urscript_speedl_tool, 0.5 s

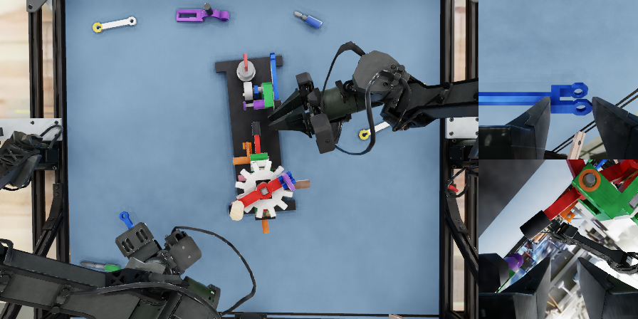R 51 585 61, -94 18 -28, 6 -73 -68, 22. L -189 620 -239, -25 94 -25, 57 -7 -82, 35. Camera 697, -3 100 -2, 100 3 0

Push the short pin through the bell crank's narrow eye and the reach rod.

speedl(in_tool([-0.029, -0.010, -0.011, 0.01, -0.05, 0.36]), a=5) # right
rq_move(188) # right
speedl(in_tool([-0.001, 0.000, -0.001, 0.00, 0.00, -0.01]), a=5) # left
rq_move(255) # left
